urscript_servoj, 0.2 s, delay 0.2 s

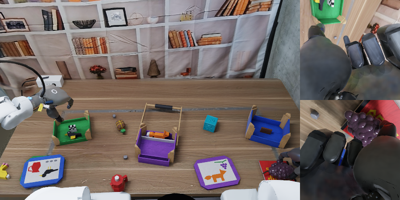R joints -100 -58 34 -84 -38 40 14, 353 -522 45, 0 0 -100, -100 7 0, 59, tips -67 -131 233, -68 -206 232, -28 -136 138, -7 -141 132, 7 -152 120. L joints 62 66 -14 -101 45 -36 -19, 546 383 228, 29 21 -93, 93 -28 23, 50, tips -70 137 222, -70 198 222, -32 148 126, -15 158 120, 5 162 111. Camera -182 47 963, 73 -2 -68, -4 -100 -1
servoj([-1.7395, -1.0122, 0.5904, -1.4728, -0.6634, 0.7032, 0.2373]) # right
rq_move(97) # right
set_thumb([-0.067, -0.131, 0.233]) # right
set_index([-0.068, -0.206, 0.232]) # right
set_middle([-0.028, -0.136, 0.138]) # right
set_ring([-0.007, -0.141, 0.132]) # right
set_little([0.007, -0.152, 0.120]) # right
servoj([1.0835, 1.1546, -0.2421, -1.7710, 0.7930, -0.6338, -0.3402]) # left
rq_move(122) # left
set_thumb([-0.070, 0.137, 0.222]) # left
set_index([-0.070, 0.198, 0.222]) # left
set_middle([-0.032, 0.148, 0.126]) # left
set_ring([-0.015, 0.158, 0.120]) # left
set_little([0.005, 0.162, 0.111]) # left

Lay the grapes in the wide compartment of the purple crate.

servoj([-1.7655, -1.0067, 0.6353, -1.5032, -0.6372, 0.7021, 0.2775]) # right
rq_move(150) # right
rq_move(114) # left
